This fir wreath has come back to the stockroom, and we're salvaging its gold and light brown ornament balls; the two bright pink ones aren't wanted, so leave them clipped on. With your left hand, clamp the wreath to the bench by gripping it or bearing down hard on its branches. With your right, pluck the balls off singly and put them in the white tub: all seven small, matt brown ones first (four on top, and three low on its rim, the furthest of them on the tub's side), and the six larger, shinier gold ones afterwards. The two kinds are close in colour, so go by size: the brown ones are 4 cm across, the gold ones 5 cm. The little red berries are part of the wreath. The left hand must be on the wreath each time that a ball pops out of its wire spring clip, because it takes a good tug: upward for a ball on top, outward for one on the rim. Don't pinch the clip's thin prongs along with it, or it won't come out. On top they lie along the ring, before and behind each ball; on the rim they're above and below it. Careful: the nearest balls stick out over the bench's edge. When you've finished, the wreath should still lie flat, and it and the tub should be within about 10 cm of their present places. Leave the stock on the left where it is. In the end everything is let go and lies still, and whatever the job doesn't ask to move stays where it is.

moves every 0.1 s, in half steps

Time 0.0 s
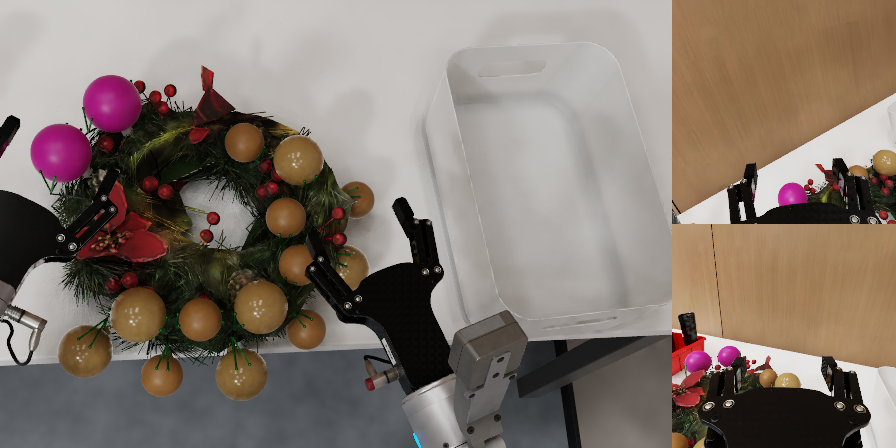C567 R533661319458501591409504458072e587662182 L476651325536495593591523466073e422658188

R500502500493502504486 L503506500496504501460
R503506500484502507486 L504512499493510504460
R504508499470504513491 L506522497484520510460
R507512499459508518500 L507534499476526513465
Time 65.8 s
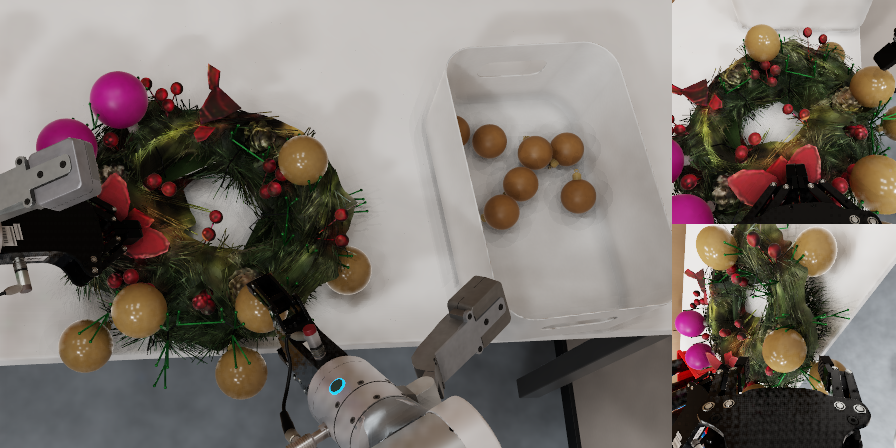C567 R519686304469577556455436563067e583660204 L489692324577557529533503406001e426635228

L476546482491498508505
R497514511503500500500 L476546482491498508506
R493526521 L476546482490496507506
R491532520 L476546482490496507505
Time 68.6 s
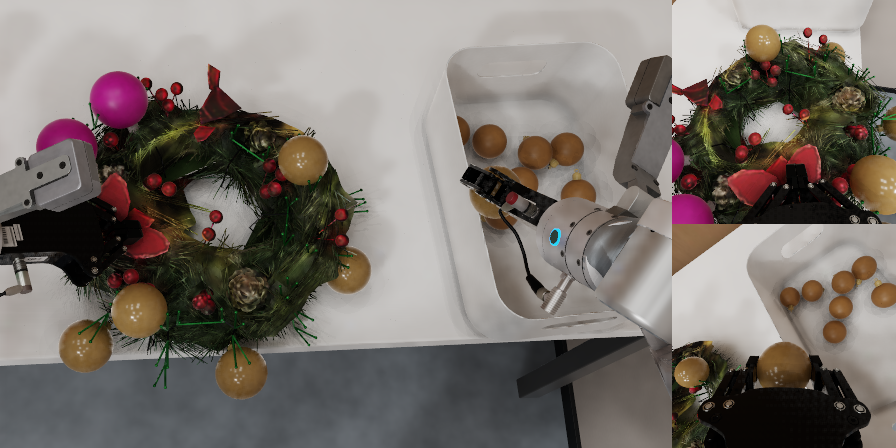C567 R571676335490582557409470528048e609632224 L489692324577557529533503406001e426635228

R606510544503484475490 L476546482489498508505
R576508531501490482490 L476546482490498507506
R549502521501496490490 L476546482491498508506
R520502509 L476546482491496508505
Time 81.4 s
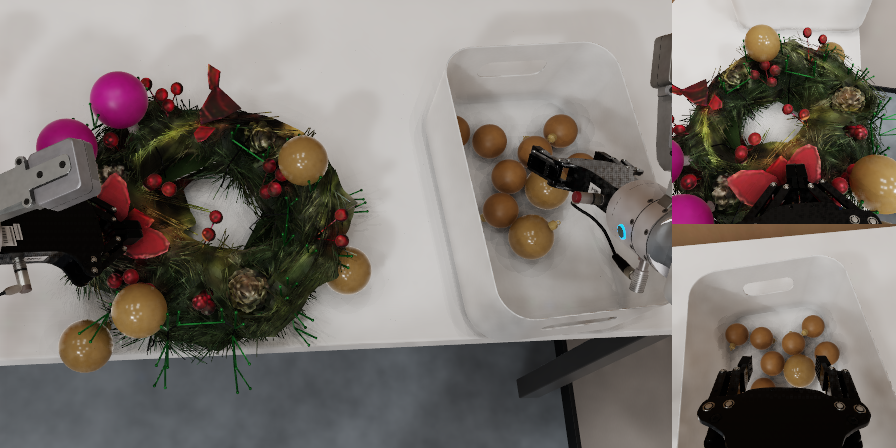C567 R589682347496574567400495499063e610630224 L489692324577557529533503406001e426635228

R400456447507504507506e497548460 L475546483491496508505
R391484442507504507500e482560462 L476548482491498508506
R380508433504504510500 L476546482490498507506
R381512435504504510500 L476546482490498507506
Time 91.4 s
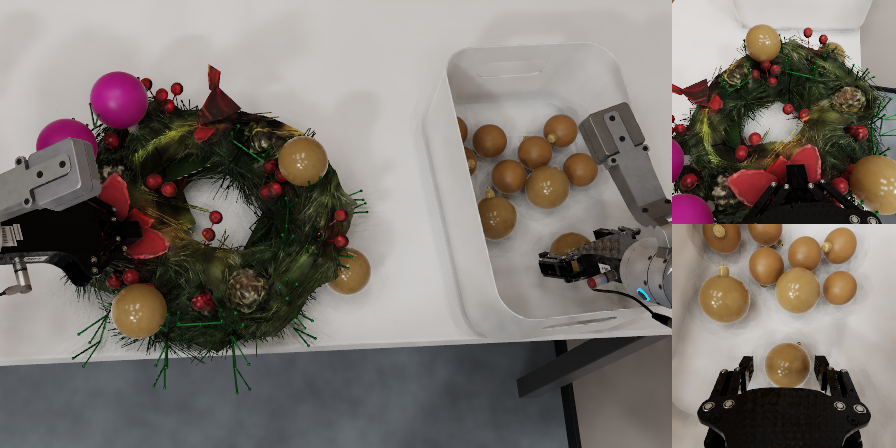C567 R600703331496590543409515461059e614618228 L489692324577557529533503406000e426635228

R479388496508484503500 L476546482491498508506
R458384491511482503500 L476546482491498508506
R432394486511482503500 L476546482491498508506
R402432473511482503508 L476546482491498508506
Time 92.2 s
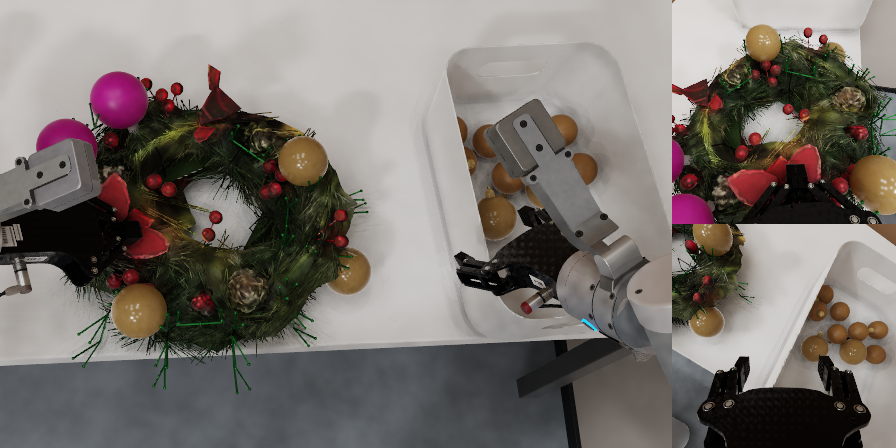C567 R565677322482583552422520441067e621613221 L489692324577557529533503406000e426635228

R373502457507480504500 L476546482491498508506
R374502459510482504500 L476546482490498507506
R371502459510480504500 L476546482490498507506
R371504459507480504500 L476546482491498508506
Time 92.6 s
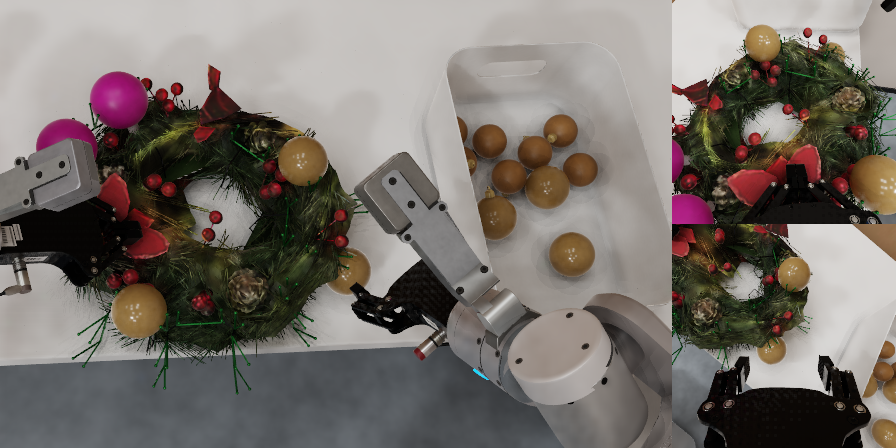C567 R540677314473579555429523433067e617618224 L489692324577557529533503406001e426635228

R371502459507480504500 L476546482491496508506
R373504457507480504500 L476546482491496508506
R373504457508480503500 L476546482491498508506
R373506457508482503500 L476546482490498507506
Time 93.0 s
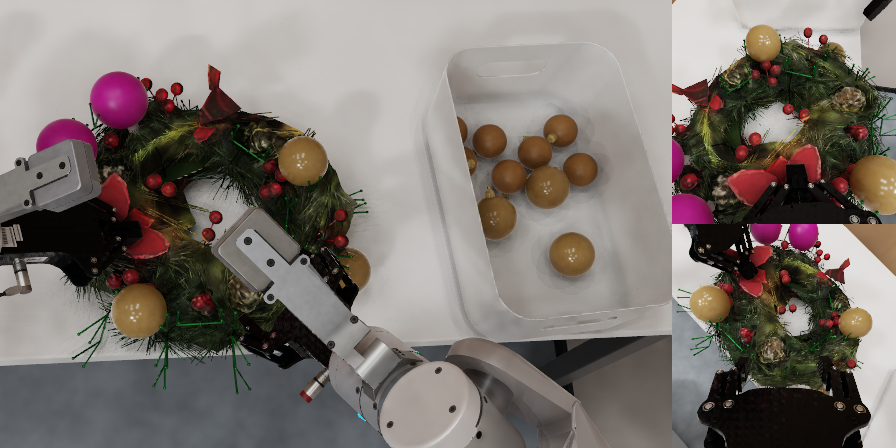C567 R515678307465575556438527426067e608625230 L489692324577557529533503406001e426635228

R373508457507482504500 L476546482490498507506
R387528466506482503500 L476546482490496510506
R402544479506484503500 L476546482490496510506
R442548490503488500500 L476546482491498508506
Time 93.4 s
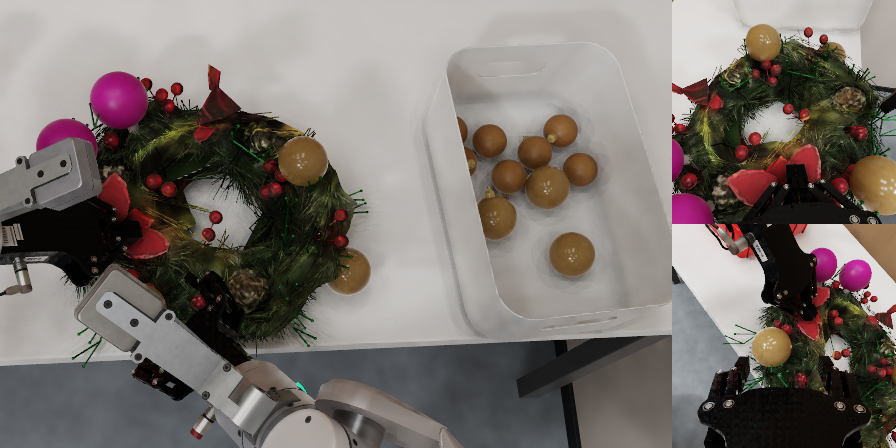C567 R495682302458571556446529421067e598630235 L489692324577557529533503406001e426635228

R473540496501492501500 L476546482491498508506
R496522504 L476546482491498508506
R500510500 L476546482491498508506
L476546482491498508506
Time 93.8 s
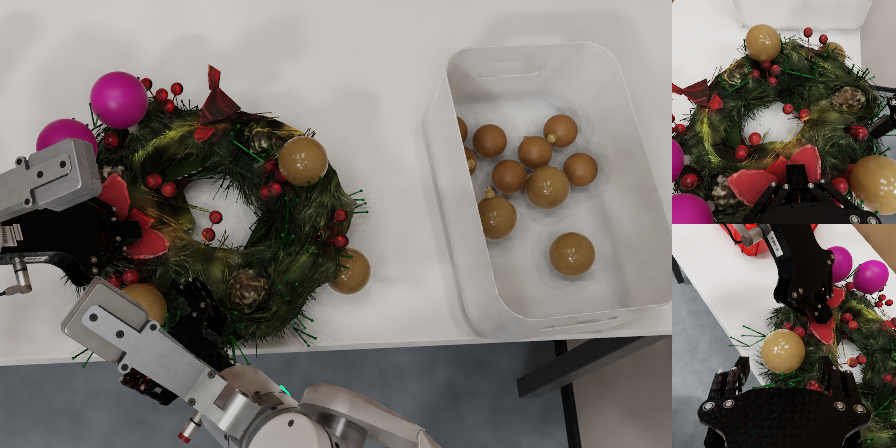C567 R492687302455571555448530420067e596631235 L489692324577557529533503406001e426635228

L476546482491498508506
L476546482491498508506
L476546482491498508506
L476546482491498508506
L476546482491498508506
R493510510 L476546482491498508506
R484522518 L476546482491498508506
R484526521 L476546482491498508505
R484524521 L476546482491498508505
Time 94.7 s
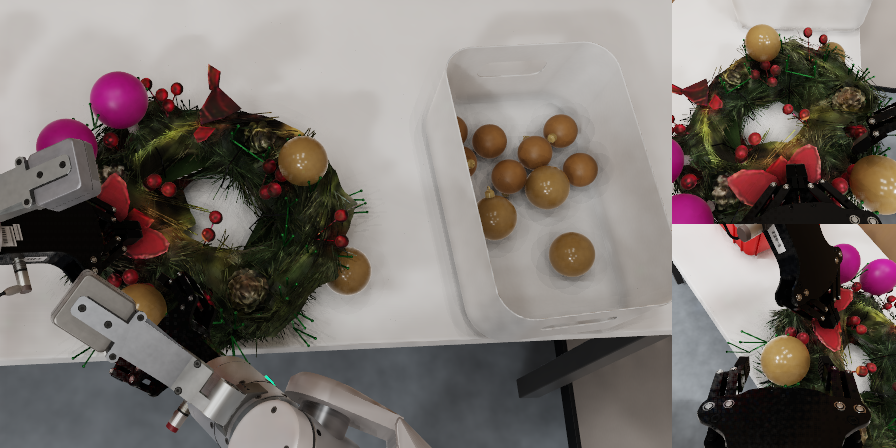C567 R489691305455571555448529420067e593632237 L489692324577557529533503406001e426635228

R489516517 L476546482491498508506
R493510510 L476546482491498508506
R497504506500502497460 L477546483491498508506
R500502503500500497460 L476546484491498508505
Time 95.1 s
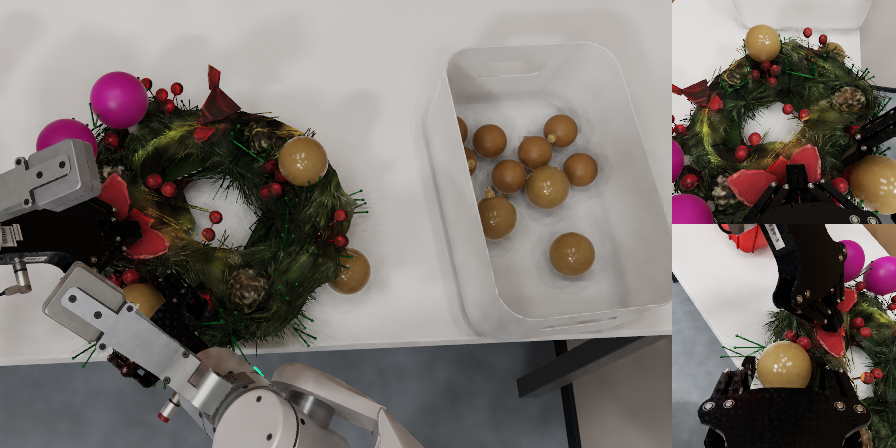C567 R488693306456571555448530420052e590633238 L489692324577557528533503406001e426635228

R499498501500500500460 L475546483491496508505
R499498501500500500460 L476546482491496508506
R500498500500500500460 L476546482491496508506
R500498500501500501460 L476546482491498508506
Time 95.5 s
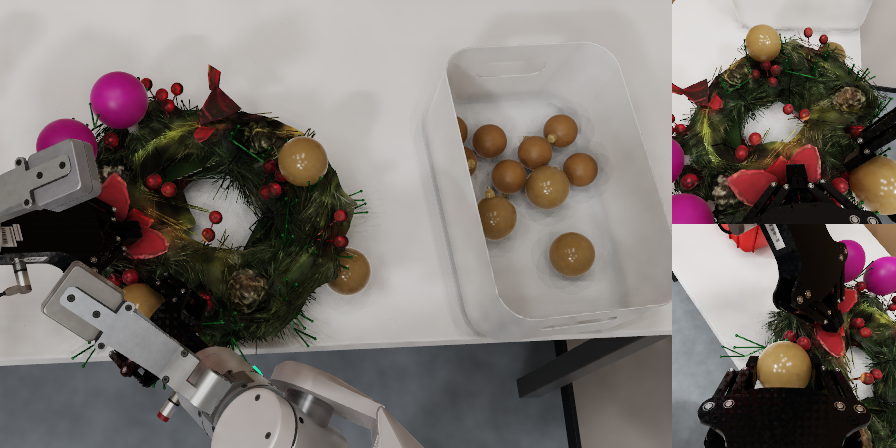C567 R488693306456571555448530420048e590633238 L489692324577557529533503406001e426635228

R497480503 L476546482490498507506
R494460506 L477546483490498507506
R531436517499506499490 L477546483491496508506
R568420528499510496490 L477546483491496508506
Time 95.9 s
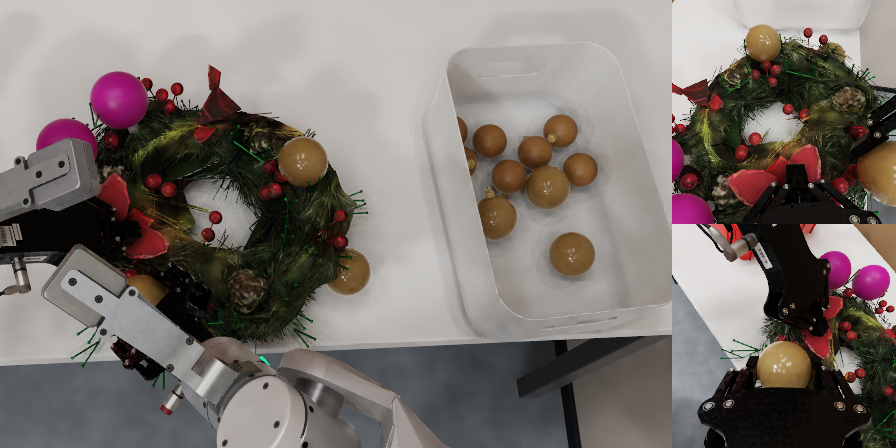C567 R492685307458573555447529421048e593630238 L489692324577557529533503406001e426635228

R610442543500516492490 L476546482491498508506
R627462546499516493490 L476546482491498508506
R637484544496516490490 L477546483491496508506
R640490547497518489490 L477546483491496508506
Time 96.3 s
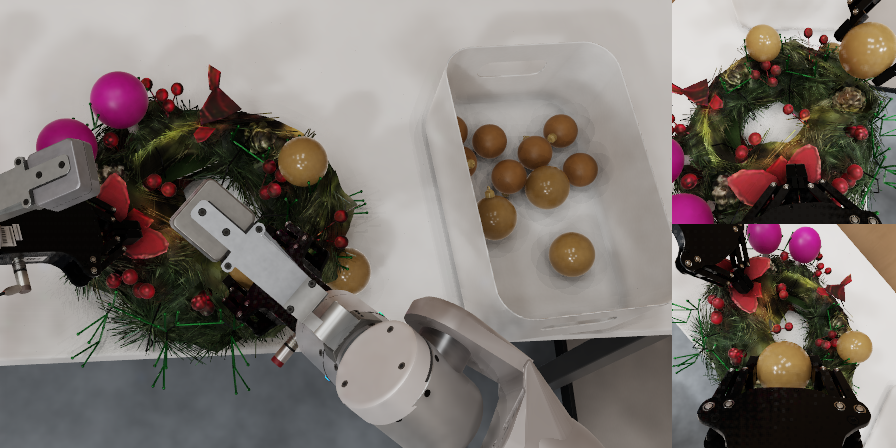C567 R516679316469576557440531426048e604623234 L489692324577557529533503406001e426635228

R636494543497518492490 L476546482491498508506
R640496544497518492490 L476546482491498508506
R641494546499518490490 L477546483491498508506
R640492544497518489490 L477546483491498508506
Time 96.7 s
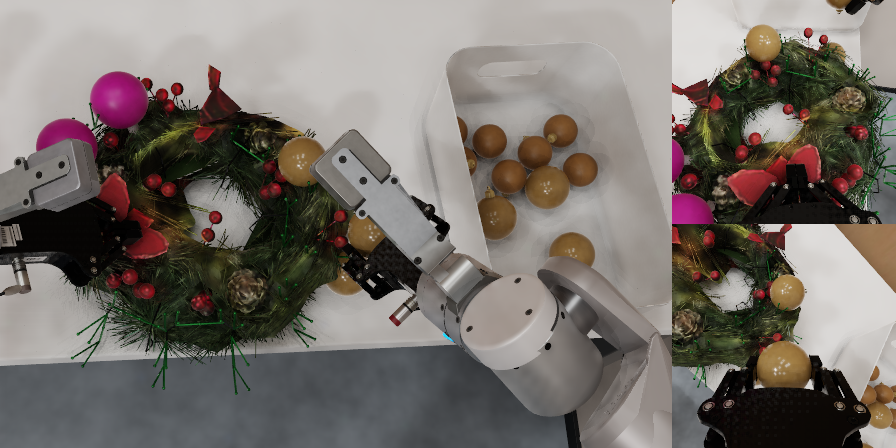C567 R540678323479578558435533432048e612617230 L489692324577557529533503406001e426635228

R638494543496518490490 L477546483491496508505
R640494544496518490490 L476546482491496508506
R634494541497518492490 L476546482491498508506
R629494538497516492490 L476546482490498507506
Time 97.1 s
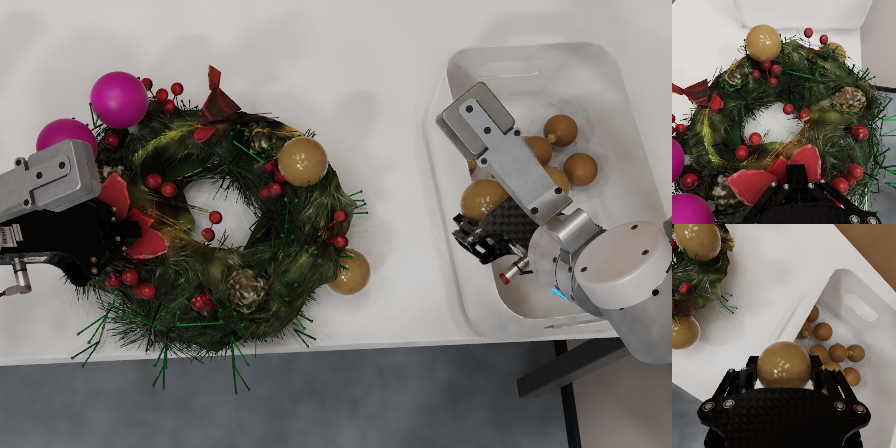C567 R569678332491582557429535439048e617611227 L489692324577557529533503406001e426635228

R593496529499512493490 L477546483490498507506
R564496519500508494490 L477546483490496510506
R527498507 L477546483491496508506
R514498503 L476546482491498508506
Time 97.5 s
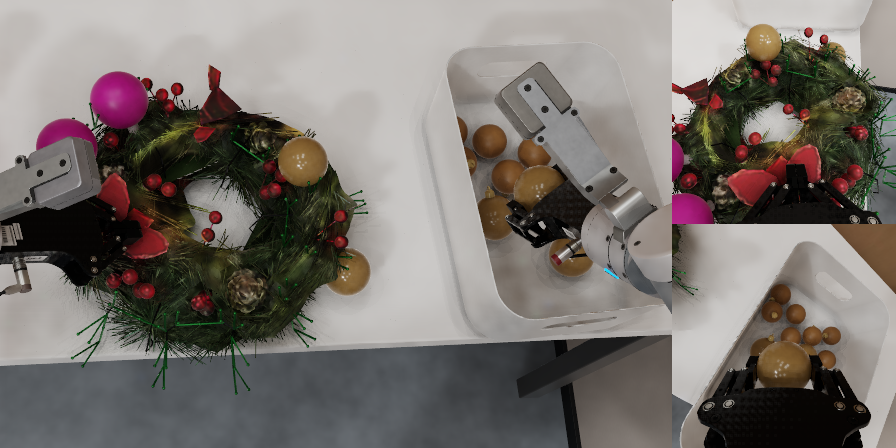C567 R580677335496582557427537442048e618609227 L489692324577557528533503406001e426635228

L476546482491498508506
L477546483491498508506
L477546483491496508506
L476546482491496508506
L476546482491498508506
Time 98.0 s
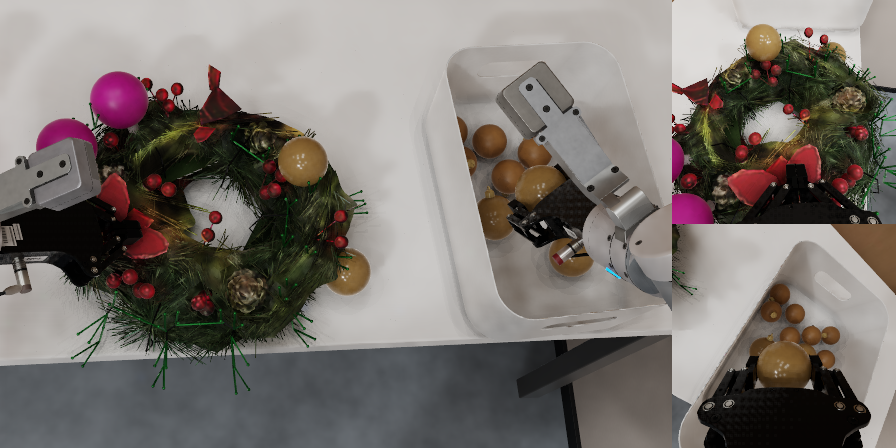C567 R580677335497582557427537442048e618609227 L489692324577557529533503406001e426635228

L476546482491498508506
L477546483491498508506
L477546483491498508505
R507518501 L476546482491496508505
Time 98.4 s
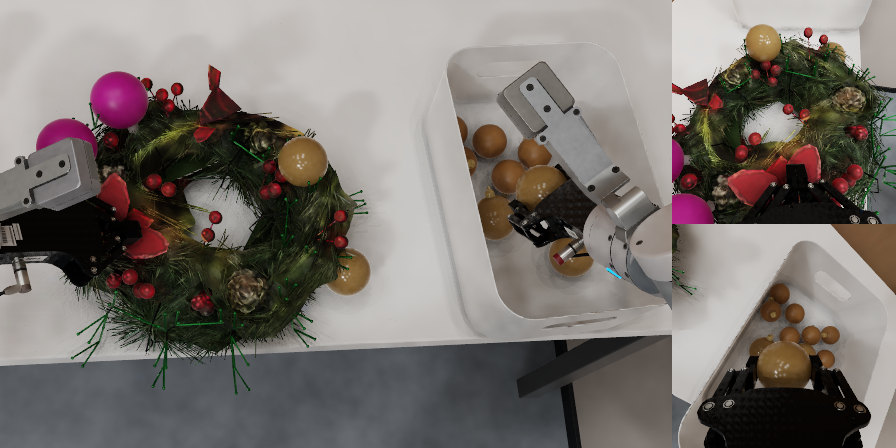C567 R580677336497582557427537442048e618609227 L489692324577557529533503406001e426635228

R513534504 L476546482491496508506
R524564504 L476546482491498508506
R527582507499500501490 L476546482490498507506
R533592507 L477546483490498507506
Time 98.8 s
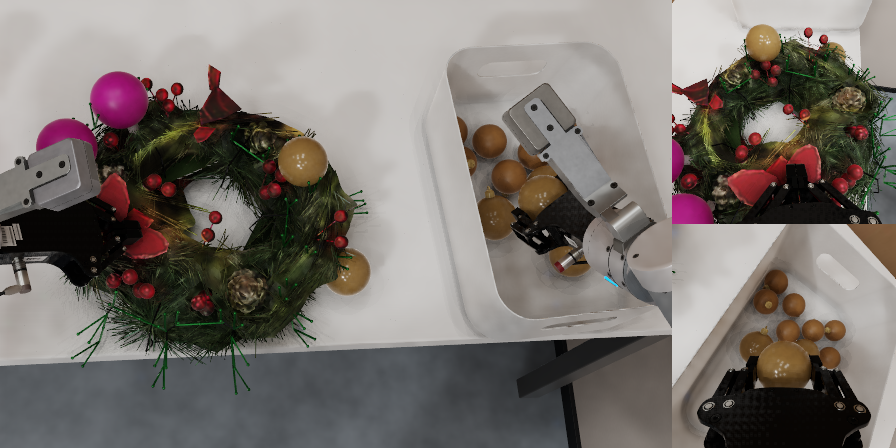C567 R586689338496581558427537443048e616613227 L489692324577557528533503406001e426635228

R533590507 L477546483491496508506
R528580506 L476546482491496508506
R524572504 L476546482491498508506
R516552501 L476546482491498508506
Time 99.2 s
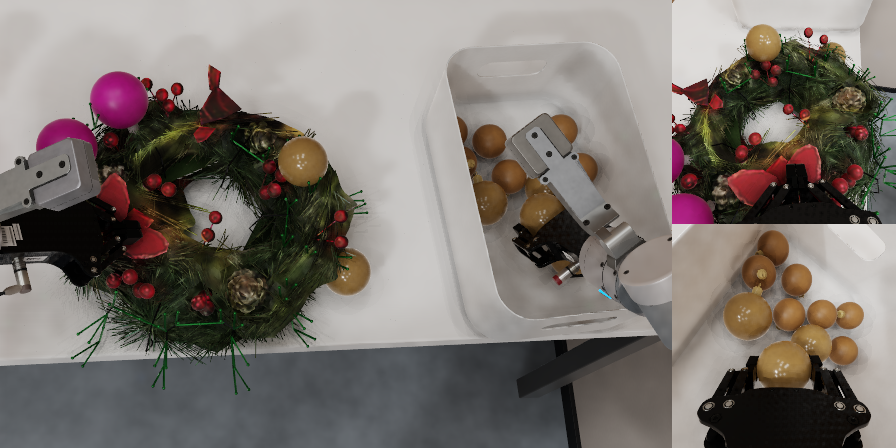C567 R591703340496582558427537443048e613617229 L489692324577557529533503406001e426635228

R508536500 L477546483491498508506
R503516500499502501514 L477546483491496508506
R499508499499502501513 L476546482491496508506
R494504497499500501511 L476546482491498508505
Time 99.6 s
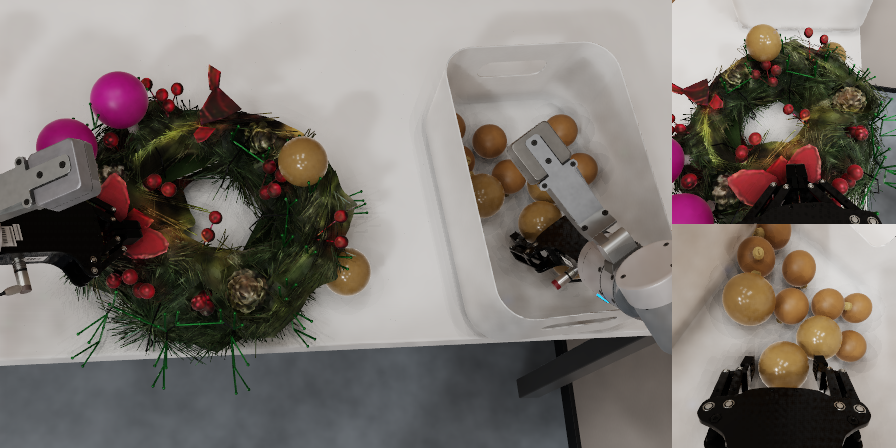C567 R593706340496582557427537443058e612619230 L489692324577557529533503406001e426635228

R496502499 L476546482491498508505
R496502499 L477546483490498507506
L477546483490498507506
L476546482491496508506
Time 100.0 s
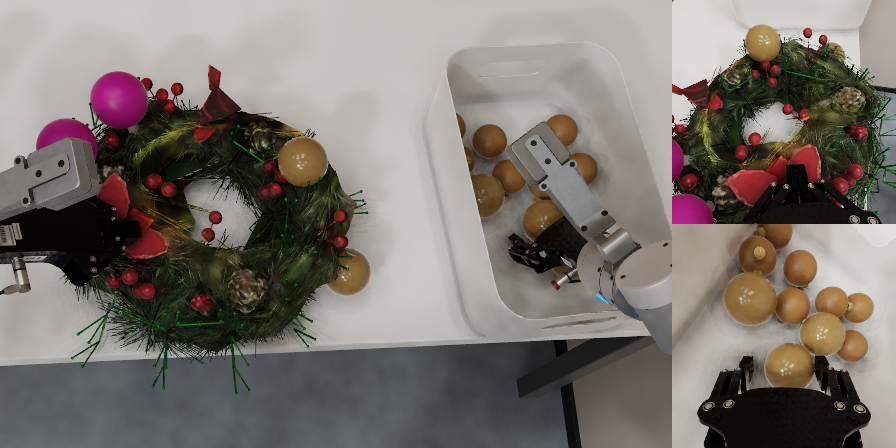C567 R592707340496582557427536443059e612618230 L489692324577557528532503405001e427635228

R494478500500502506500 L476546482491496508506
R494454500499504510500 L476546482491496508505
R497408503499506518500 L476546482491498508506
R493376504499508524500 L476546482491498508506
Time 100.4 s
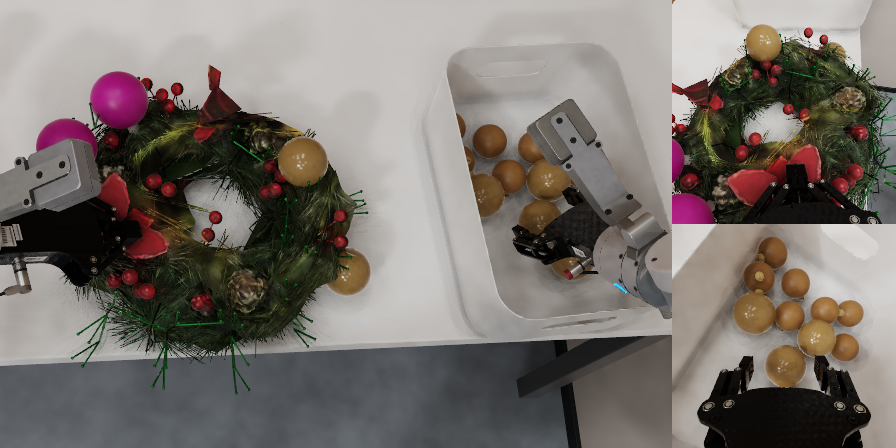C567 R590699339491583555423529444059e614616229 L489692324577557529533503406001e426635228

R472368508500508525508 L477546483491498508505
R445378507499508527508e511486492 L477546483490498507506
R405428507500508528505e493514504 L476546482491496508506
R378474505499508530500 L476546482491496508505
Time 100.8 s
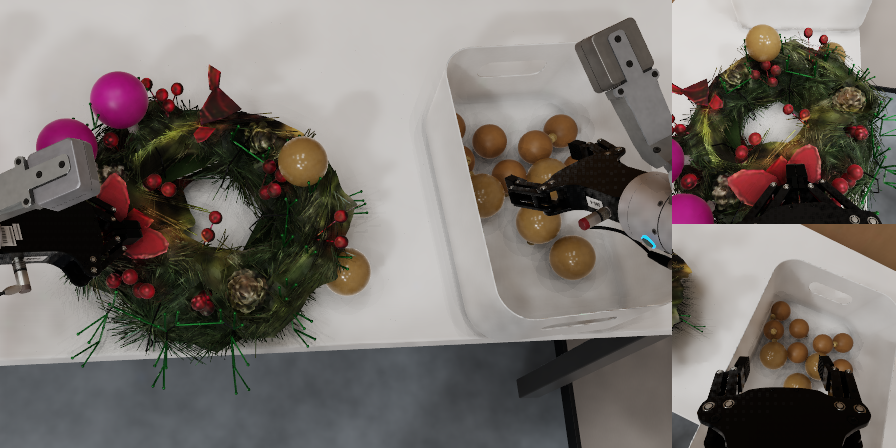C567 R577676341477580556414510451066e616613227 L489692324577557529533503406001e426635228

R361516494494506528500 L476546482491498508506
R363524498496508527500 L476546482490498507506
R364532497494508528500 L477546483490498507505
R363532498496506530500 L477546483491496508506
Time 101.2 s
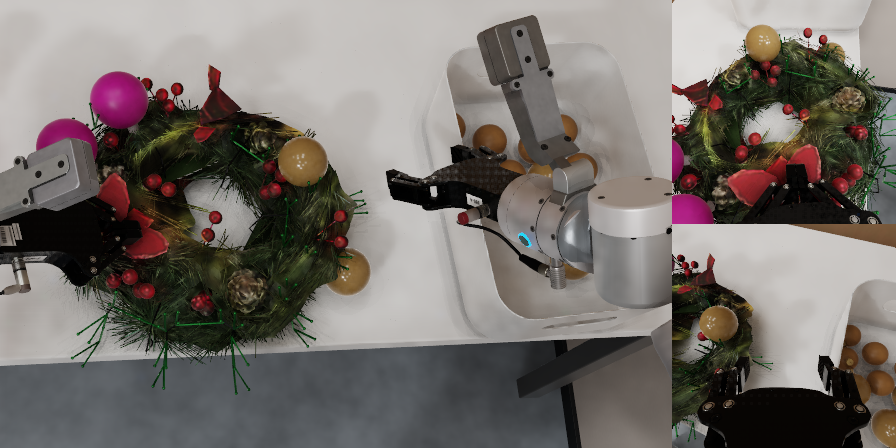C567 R549680341465576555411490456066e608623232 L489692324577557528532503405001e427635228

R376528500497506525500 L477546483491496508506
R387528497496506524500e442556510 L476546482491496508505
R419518498497504517500e455542506 L476546482491498508505
R451514498497504511500 L476546482491498508506
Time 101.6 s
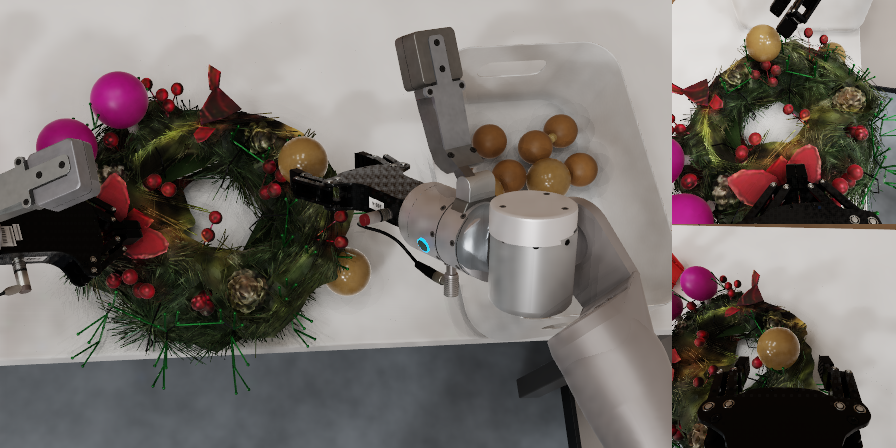C567 R529684340456571555412477460066e598631234 L489692324577557529533503406001e426635228

R482506501499502504500 L476546482491498508506
R493502501 L477546483491496508506
L477546483491496508506
L476546482491498508505
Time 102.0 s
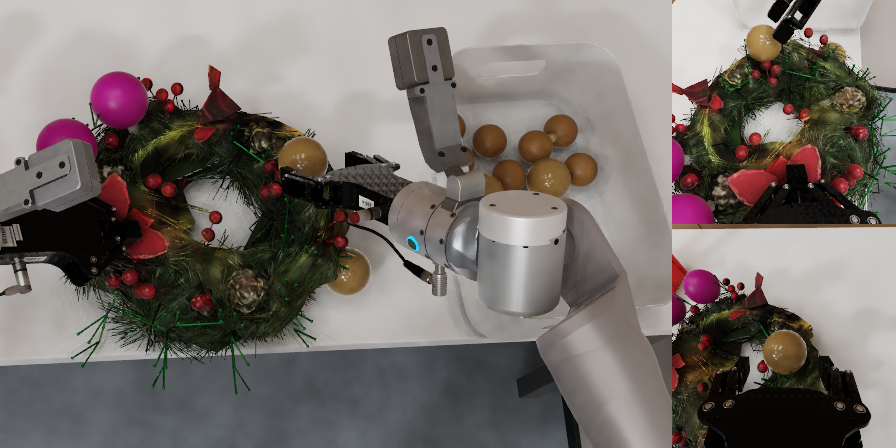C567 R528685341456571555412475460066e597632234 L489692324577557529533503406001e426635228

L476546482490498507505
L476546482490498507506
L477546483490496510506
L477546483491496508506
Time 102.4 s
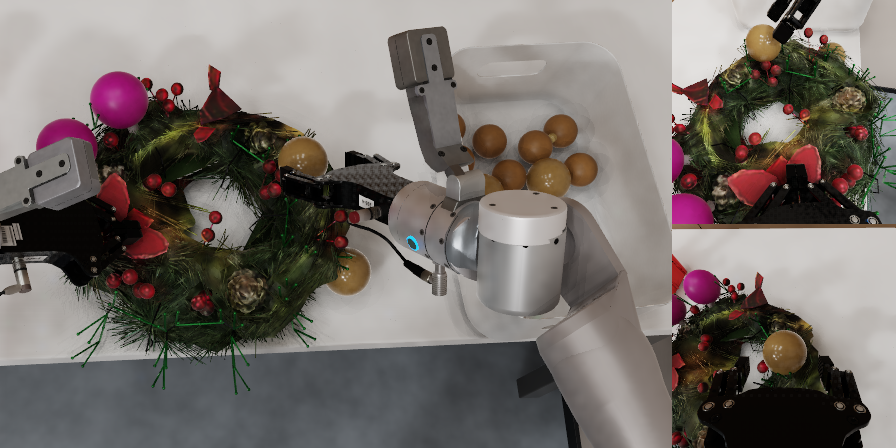C567 R528685341456571555412475460066e597632234 L489692324577557528533503406001e427635228

L476546482491498508506
L476546482491498508505
L476546482491498508505
R493512507 L476546482491498508506
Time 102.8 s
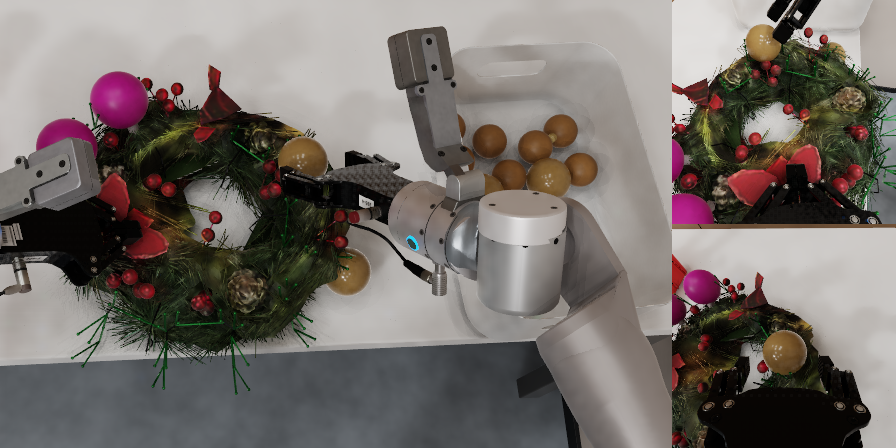C567 R528685341456571555412476460067e596632235 L489692324577557528533503406001e426635228

R484524516 L477546483491496508506
R482528518 L477546483491496508506
R483524520 L476546482491498508506
R487518516 L476546482491498508506
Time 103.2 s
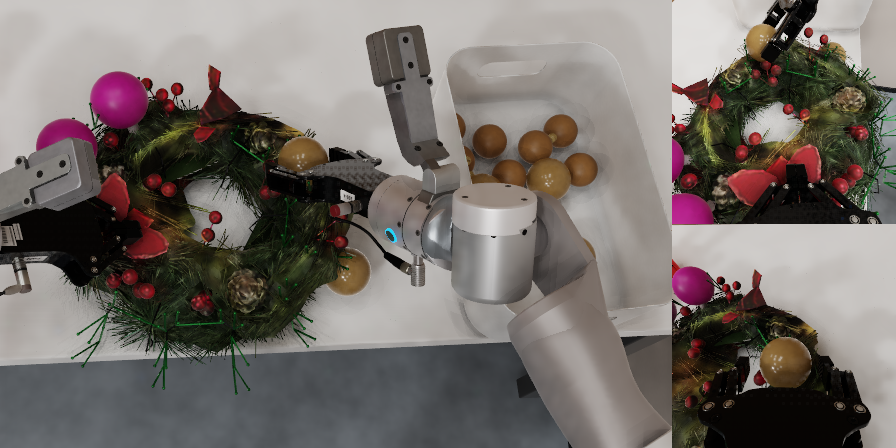C567 R524690344456571555412476460067e592633237 L489692324577557529533503406001e426635228

R491510511 L476546482491498508505
R497504506501502501460 L477546483491498508505
R500500503501502501460 L477546483491498508506
R500500500501500501460 L476546482491496508506
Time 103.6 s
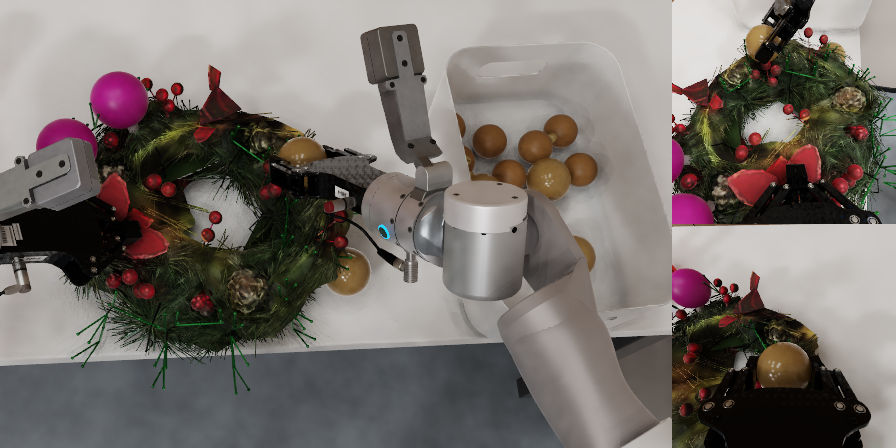C567 R524691346456571555411476460048e590633238 L489692324577557528533503406001e427635228

R499500499500500500460 L476546482491496508505
R499500499500500500460 L476546482491498508506
R499500499500500500460 L476546482490498507506
R496484501 L477546483490498507505
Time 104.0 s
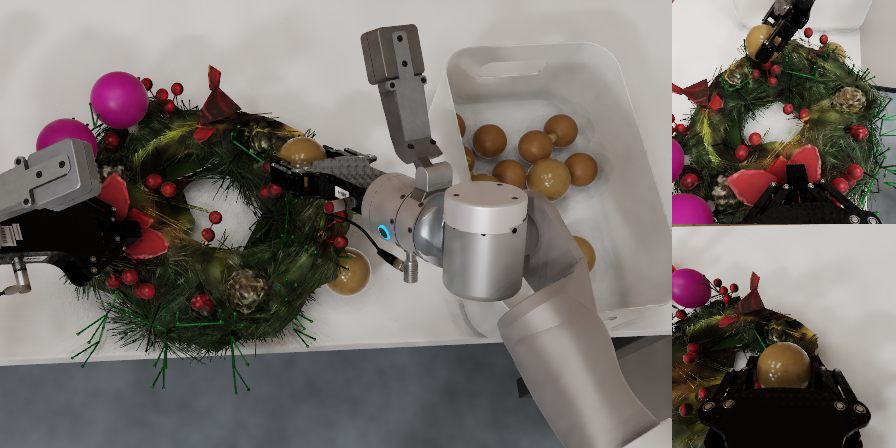C567 R524691345456571555411476461048e591632238 L488692324577557528533503405001e426635228

R494468506 L477546483491496508505
R518438501503490492490 L477546483491496508506
R541410499510480482490 L477548483491496508506
R583424496514476472490 L476546482491498508506
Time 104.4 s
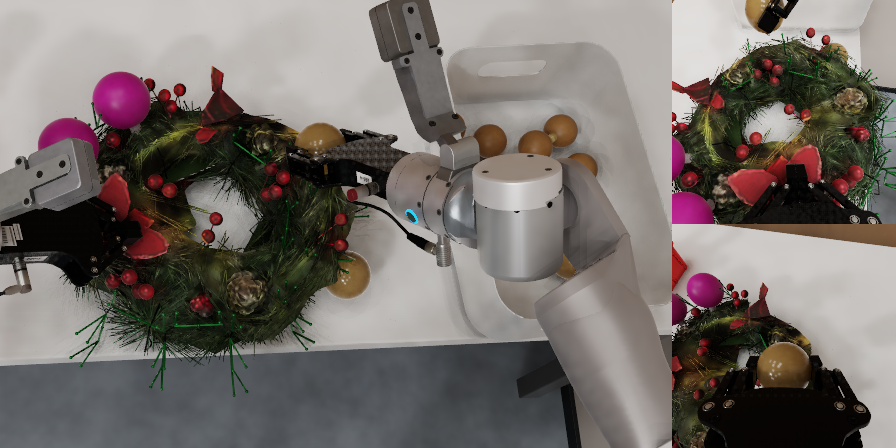C567 R529680344457573553414485451048e596626238 L489692324577557529533503406000e426635228

R612454488513472465490 L476546482491498508506
R630480483513472462490 L476546482491498508506
R632492485513472462490 L476546482491496508506
R630502483513472462490 L476546482491496508506
